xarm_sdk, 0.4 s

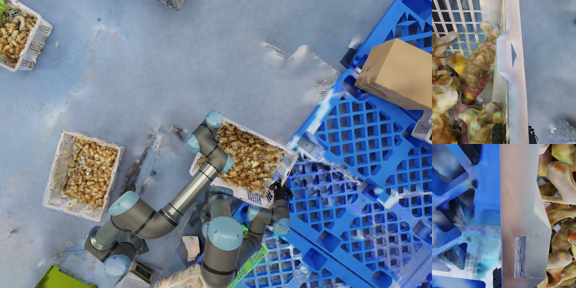R 52 -654 327, 34 -34 -88, 73 68 2, 16. L 389 -337 317, -36 32 -88, 73 68 -5, 17. Camera 549 -442 1749, -13 3 -99, -34 -94 1
right.set_servo_cartesian([52.0, -653.8, 327.5, 178.7, 28.3, 132.3])
right.set_gripper_position(155)
left.set_servo_cartesian([389.1, -337.1, 316.7, -176.6, -28.6, 131.4])
left.set_gripper_position(160)

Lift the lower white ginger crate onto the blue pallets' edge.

right.set_servo_cartesian([28.9, -663.9, 325.4, 179.0, 28.7, 130.7])
right.set_gripper_position(0)
left.set_servo_cartesian([372.3, -356.3, 315.7, -176.5, -28.2, 129.9])
left.set_gripper_position(2)
